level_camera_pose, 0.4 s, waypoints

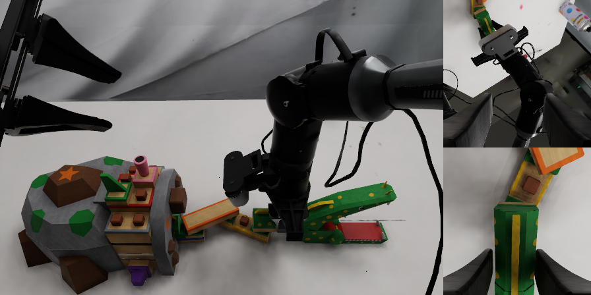R 79 412 277, 1 100 -2, 4 2 100, 35. L -123 148 232, 75 60 28, 12 -54 83, 44. Camera 471, -3 68 73, 100 5 0
R520603319501600498504502600035 L469537308575560528512446583044

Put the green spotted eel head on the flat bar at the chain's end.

R519603319501600498503502600044 L469537308575560528512446583043
